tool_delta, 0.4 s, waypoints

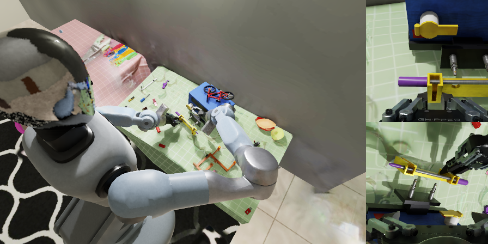R 84 986 678, -30 77 56, -76 -55 35, 103. L -13 1092 724, 54 71 45, 64 1 -77, 20. Camera 1122, 0 84 55, 100 0 0

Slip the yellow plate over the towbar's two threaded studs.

L505500500500501500480
